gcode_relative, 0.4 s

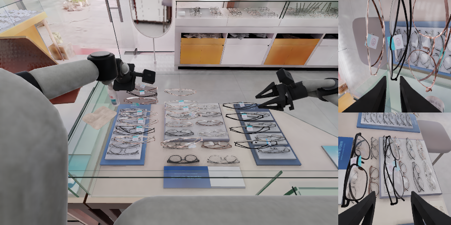R 531 -275 250, 17 81 -56, 98 -9 17, 44. L 602 218 264, 47 -3 -88, -88 5 -47, 17. Base. Camera 64 61 668, 70 1 -71, 0 -100 -1

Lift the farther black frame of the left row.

T1 G91 G1 X-2.1 Y-32.0 Z51.2 A-0.4 B-1.3 C-0.4 S45.6
T2 G91 G1 X0.0 Y0.0 Z0.0 A-0.1 B-0.1 C-0.2 S17.9
